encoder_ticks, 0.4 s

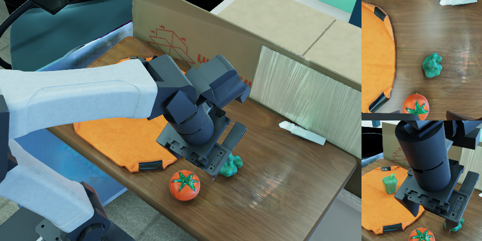R joints -23 68 50 -49 -9 -23, 216 -84 93, 41 -2 -91, 2 -100 2, 74. Camera -154 -346 759, 50 40 -77, 62 -78 0
1782,2826,2621,1490,1950,1789,74

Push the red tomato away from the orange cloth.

1778,2803,2593,1444,1938,1724,74
